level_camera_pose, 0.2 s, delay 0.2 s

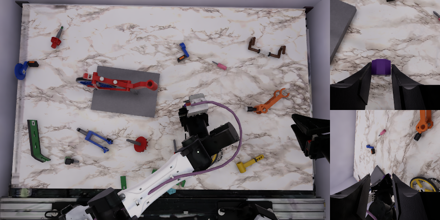R 356 581 16, -2 70 71, 30 68 -67, 37. L 90 760 75, -18 51 84, 97 -6 24, 28. Camera 853, 1 100 8, 100 -1 0
R589645254498570571530568433037 L522690269482551584597494524028

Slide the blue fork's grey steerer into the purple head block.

R585645256494571570536567435044 L514669274497552585597480515000
